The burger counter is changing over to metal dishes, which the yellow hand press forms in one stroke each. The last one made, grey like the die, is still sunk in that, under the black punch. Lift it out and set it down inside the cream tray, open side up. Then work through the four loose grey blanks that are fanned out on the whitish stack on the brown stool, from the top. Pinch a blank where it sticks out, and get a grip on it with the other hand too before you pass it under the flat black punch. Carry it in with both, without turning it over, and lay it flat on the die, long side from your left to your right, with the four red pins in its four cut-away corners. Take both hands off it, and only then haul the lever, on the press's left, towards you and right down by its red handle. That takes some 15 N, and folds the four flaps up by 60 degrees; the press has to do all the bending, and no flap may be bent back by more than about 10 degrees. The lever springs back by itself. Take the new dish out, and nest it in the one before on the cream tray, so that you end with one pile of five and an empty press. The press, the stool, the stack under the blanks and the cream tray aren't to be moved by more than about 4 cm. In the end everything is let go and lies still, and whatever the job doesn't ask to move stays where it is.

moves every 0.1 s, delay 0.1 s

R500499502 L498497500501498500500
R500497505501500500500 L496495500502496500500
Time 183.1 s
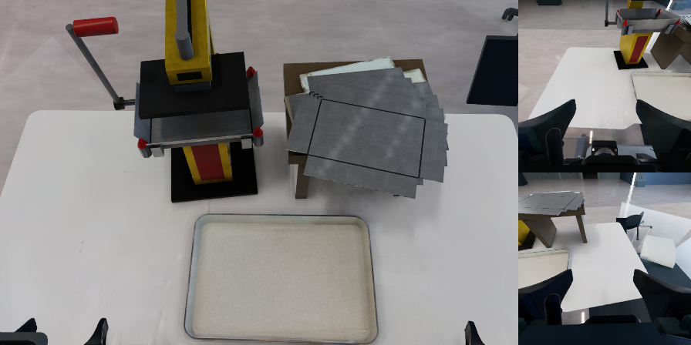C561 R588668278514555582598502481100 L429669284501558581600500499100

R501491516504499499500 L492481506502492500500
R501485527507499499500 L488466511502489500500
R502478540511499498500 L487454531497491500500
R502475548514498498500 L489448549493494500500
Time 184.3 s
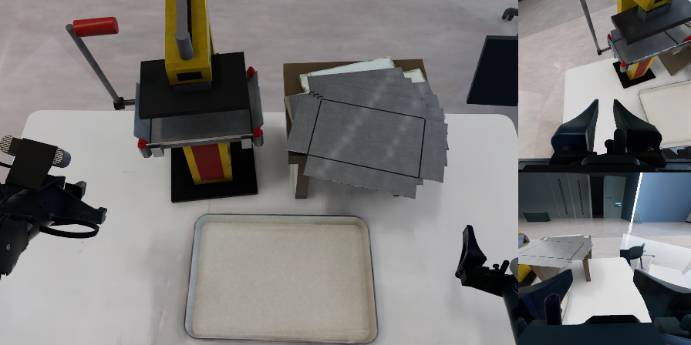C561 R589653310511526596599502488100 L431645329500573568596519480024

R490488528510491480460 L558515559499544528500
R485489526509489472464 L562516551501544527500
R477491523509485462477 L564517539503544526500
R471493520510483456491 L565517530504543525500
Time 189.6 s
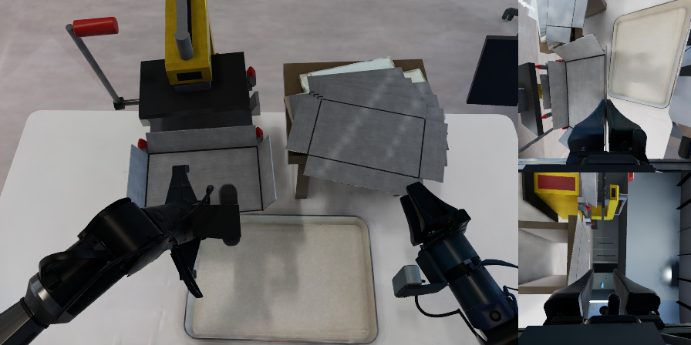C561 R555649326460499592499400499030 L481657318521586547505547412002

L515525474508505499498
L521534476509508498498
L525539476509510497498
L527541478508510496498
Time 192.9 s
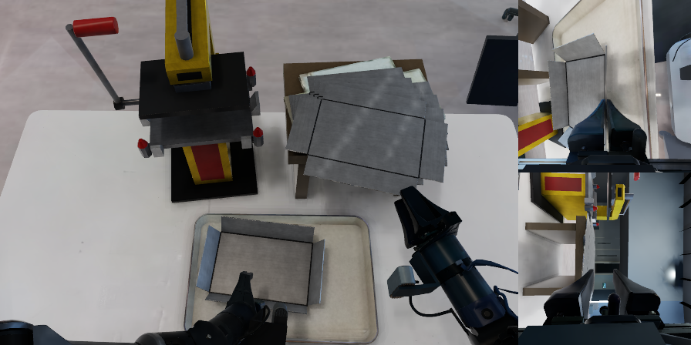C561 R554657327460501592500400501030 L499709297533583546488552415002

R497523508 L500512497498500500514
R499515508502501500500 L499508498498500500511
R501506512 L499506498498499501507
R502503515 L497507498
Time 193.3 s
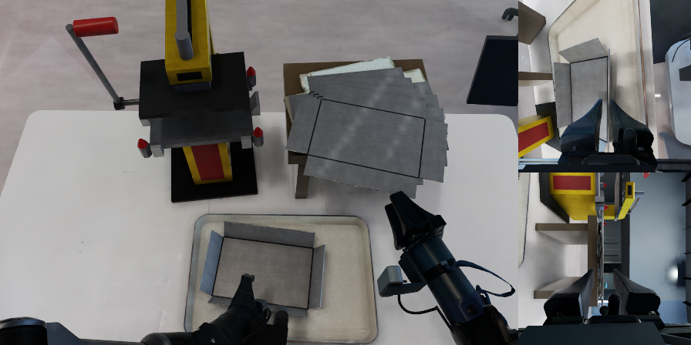C561 R553666330460502592501400502030 L500711297535582545487552415013

R503500517 L496503496
R502497518 L495498494
R501496513 L492487490
R500496508 L490476487
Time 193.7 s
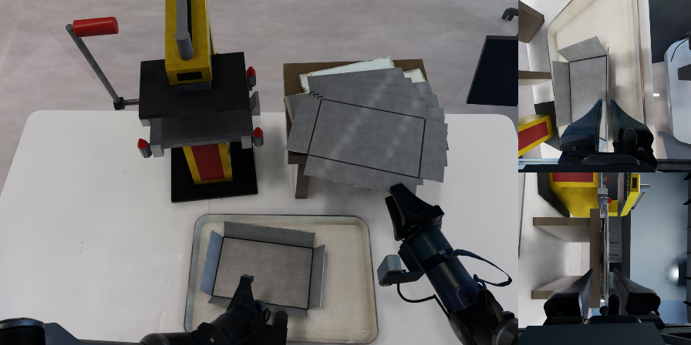C561 R555668335461502592501400503030 L499710296534583545487551415013

R499495504501499500470 L494475493497500497517
R499495502501499500470 L499479501495500494517
R499495502501499500484 L507478511495502488509
R499503500 L514475518496503484500
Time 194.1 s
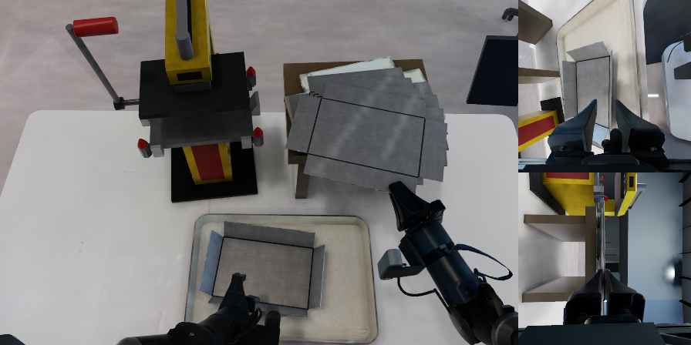C561 R555666336461500592501400500002 L497703296536583543488550414029

R499499500 L519471522500505481500
R499496500 L521468524503507480500
R500488498 L521466526508508480500
R500480496500499501499 L522465527511508480500
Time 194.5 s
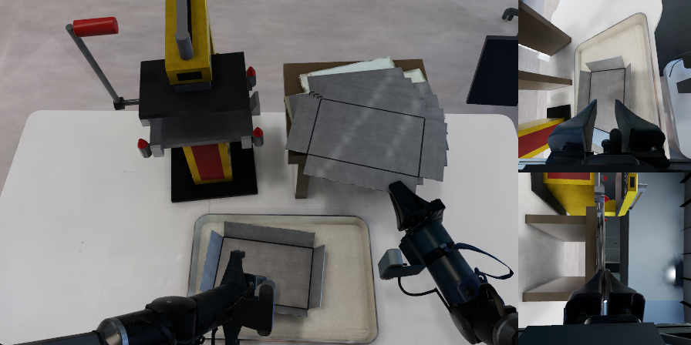C561 R555665336461501592500400501002 L501695303551575541492552415029

R503481495501498501499 L521467524512507482500
R503484496502498500499 L517474518512504487500
R504485496503497500499 L516473521515503487500
R502484498504495500499 L515471527520501488500
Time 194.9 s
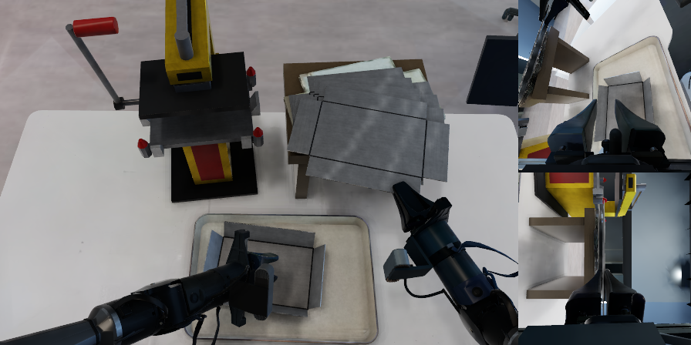C561 R556663335460504591501400505002 L507686309566561543494562422029

R501484500505493500499 L517468531523501488500
R492483506505491500499 L517467533527499491500
R483482510506490500499 L516466534528497492500
R475481516506491501499 L515465535530494495500
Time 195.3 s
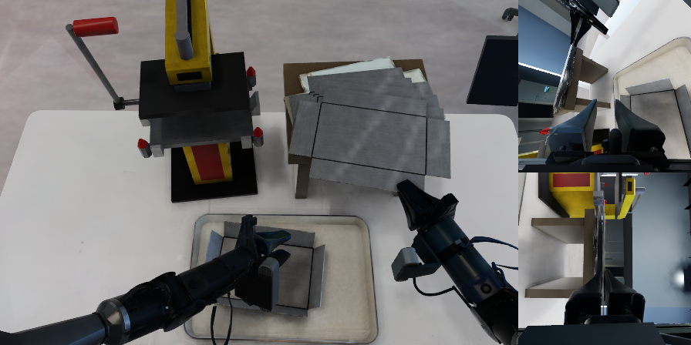C561 R557663336455505589500400506002 L512677317573541554498580440029

R470481519506492502499 L515465534531492497500
R474481517506494502499 L514465534531488500500
R481480514506496502499 L513466534532486502500
R490481509507498502499 L510469531529484504500
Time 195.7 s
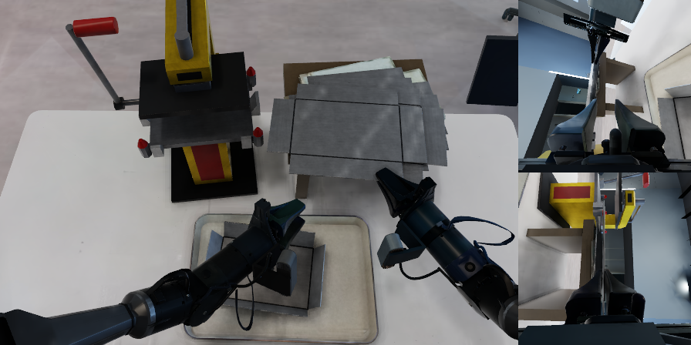C561 R549662341447506585499400507002 L518666327571519568503595470029

R495481505507499502499 L508472529526483505500
R497482503507500502499 L505480522518485504500
R498482502507500502499 L502486517513488502500
R498481502507500502499 L499493510507492501500
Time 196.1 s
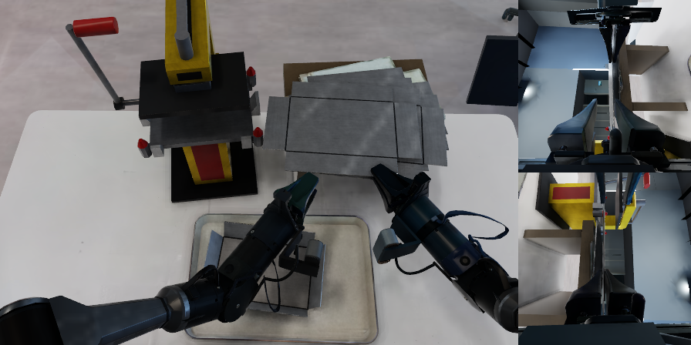C561 R547662342447506584499400507002 L522658335560502580500600497029

R498481502507499502499 L498497506504495500500
R498482501506499502499 L498499504501497499500
R498485500505499502499 L498500503501497498500
R499489499504499501499 L498500503501497498500
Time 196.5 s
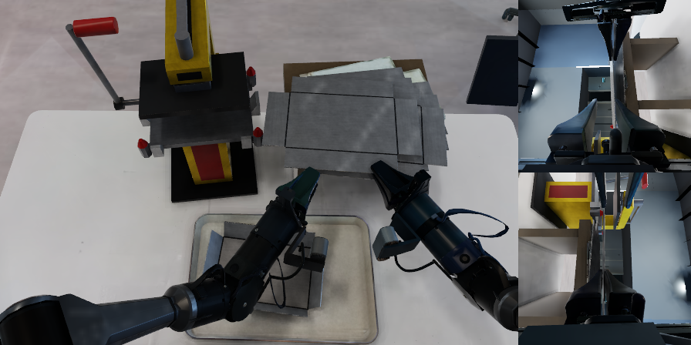C561 R547661343447504585499400504002 L523657336557499582499600502029

R499492499 L498500503501497498500
R500494499 L499500503
R500497499
hold
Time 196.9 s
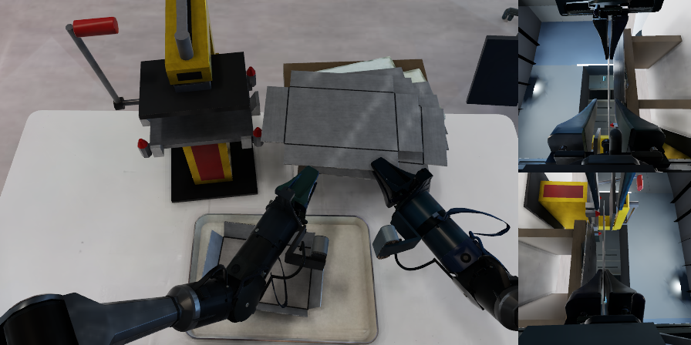C561 R547658343446501584500400502002 L522657337556498583500600502029

hold
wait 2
L500501503
L500501506
L501502514
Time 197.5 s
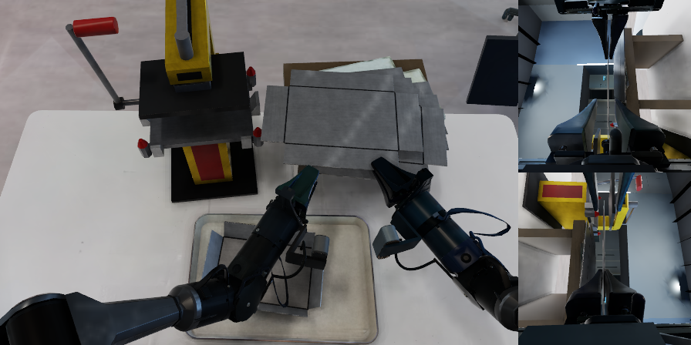C561 R547658343446501584500400501002 L523657337555498583501600502029

L502503521499500500500
L502503522
L502504520
L502504512
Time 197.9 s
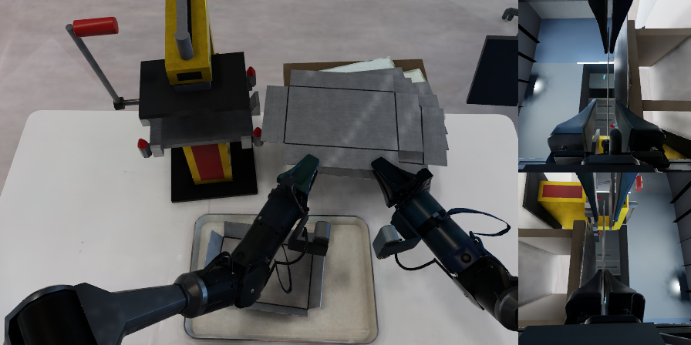C561 R547658343446501584500400501002 L523657343554497584501600502029

L502503506
L501502502498501501470
L501501501498501500470
L501502501499501500485
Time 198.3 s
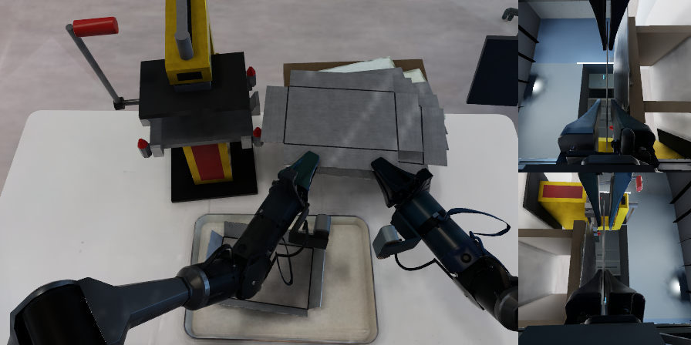C561 R547658343446501584500400501002 L524658345554498584501600502008

hold
R497500500 L497501500
R494500500 L493500500
R482500500499499501499 L481500498500498501498
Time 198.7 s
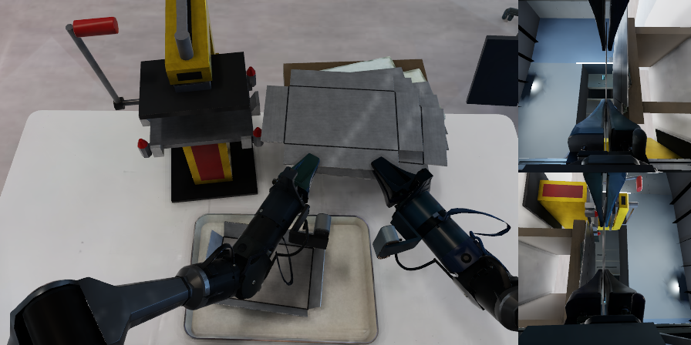C561 R547658343446501584499400501002 L524658346555499584502600501002

R471499499499497501499 L470500497500497501498
R455497498500496501499 L455499495501496501498
R444497498500495501499 L444499494501495501499
R435497497500494501499 L435499493501494501498
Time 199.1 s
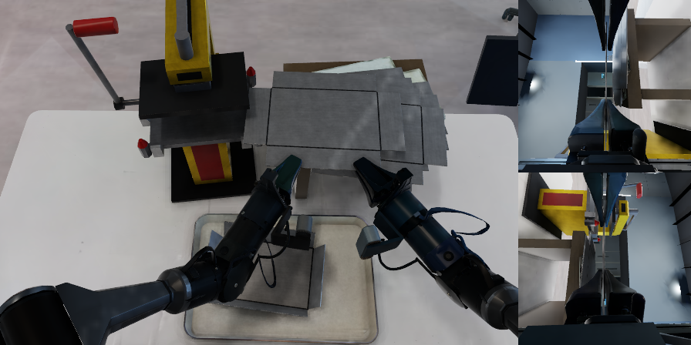C561 R537658343444501583499400501002 L514658345552499585502600500002

R431496497500494501499 L431499492501494501499
R430496496500493501499 L429499492501494501498
R429496496500493501499 L429498491502494501499
R432496496500494501499 L431499491501494501498
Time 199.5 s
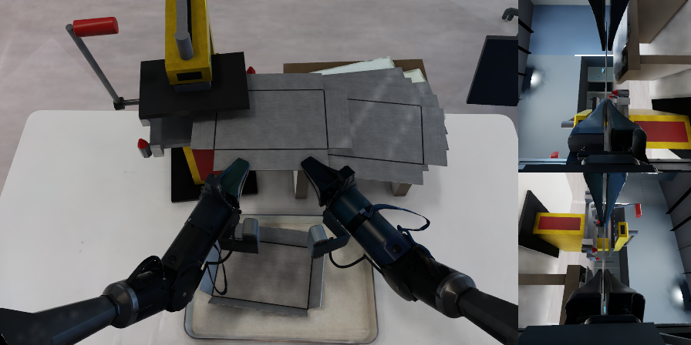C561 R515657343438501579500400500002 L492657343547499588501600501002

R434496496500494501499 L434499492501494502499
R444498502499495501499 L444501499500495502499
R452499507499496501499 L452502505500495501499
R466502518499497501499 L466504516500497501499
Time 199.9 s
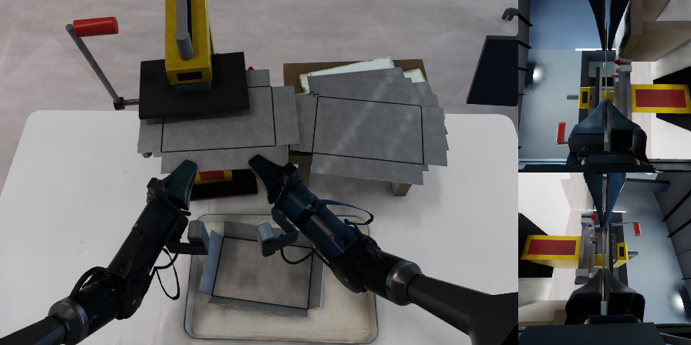C561 R497655343434499575500400499002 L474655343542498591501600502002

R475503526 L476506525
R485503530 L486505530
R491502530 L492504531
R495500523 L496502524
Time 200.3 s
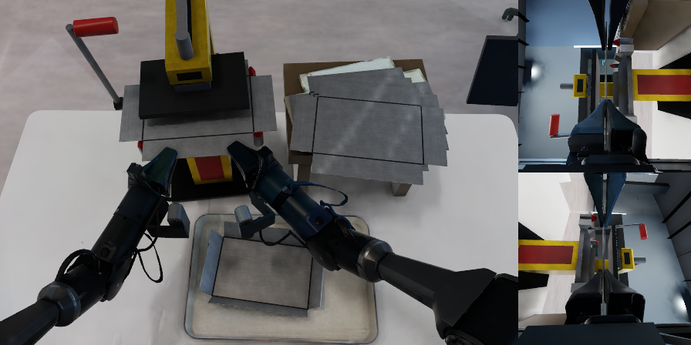C561 R488657352433500574500400499002 L465657351539499592501600501002

R496500516 L497502517
R497499508 L498501509
R497499504 L499501504
R498498501 L499500502
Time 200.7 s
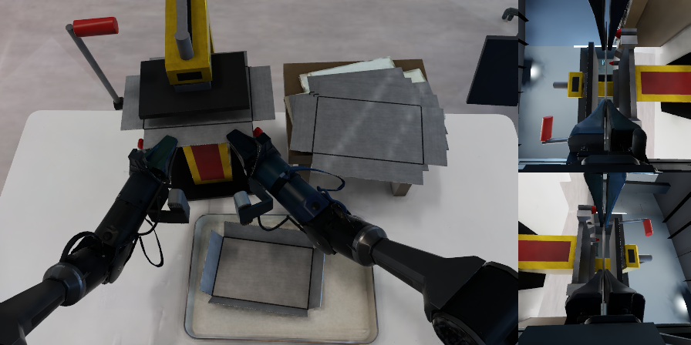C561 R487658357433500574500400500002 L464658356539499592501600501002

R498498501
R498498500
R498498500
R499498500
hold
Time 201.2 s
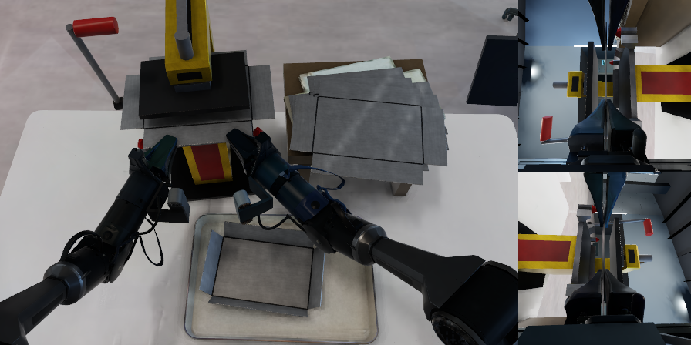C561 R487658358432500574500400500002 L464658357539499592501600501002

hold
hold
R499500500 L499501500
R498502500499499501499 L498503500501499501499
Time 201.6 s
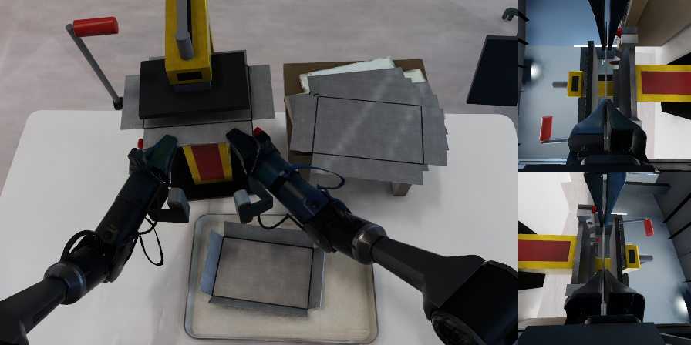C561 R487658358432500574500400500002 L464658357539499592501600501002

R498504501 L498505500
R497506500 L498507499500498501499
R497509500 L498510498
R498511499 L498512498
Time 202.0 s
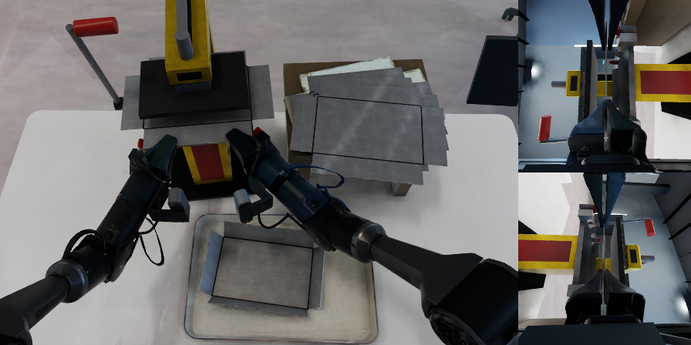C561 R487659359432500573500400500002 L464659357539498592501600502002

R498513499 L498515499
R499516499 L498517499
R500513498 L499515498
R500511497 L499513497
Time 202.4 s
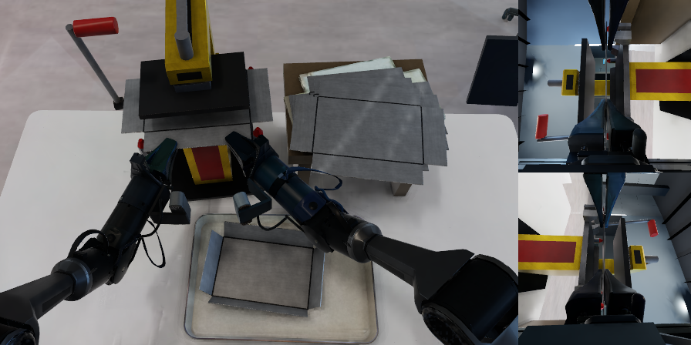C561 R486661359431500573500400499002 L463661357538497592501600503002

R500510497498499501527 L500511497498500500527
R500509497498499501527 L500510497497500500527
R500510497499500499518 L500510497497500500518
R500514498499500495500 L500508496497500499500
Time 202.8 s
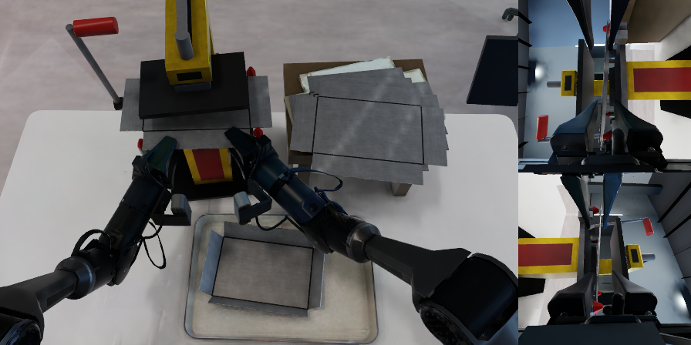C561 R486660359431496572505400499026 L463663358538496592499600505026

R502516489499500494500 L501507487497500499500
R502517480499500494500 L502505479
R511510472499500495500 L501492473499499498500
R519502468500501496500 L500478471
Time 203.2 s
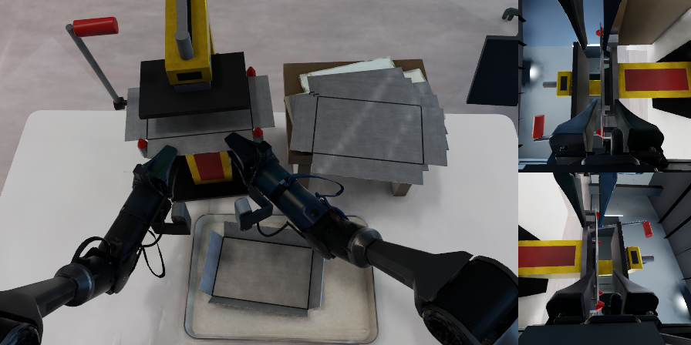C561 R487661355430497572504400499028 L463666354538500592498600501027

R537491472500501496500 L493458480501496498500
R550486478499502496500 L487446489500494499500
R559492483497503495500 L481436502496492499527
R561499486496504493500 L477430510494491499527
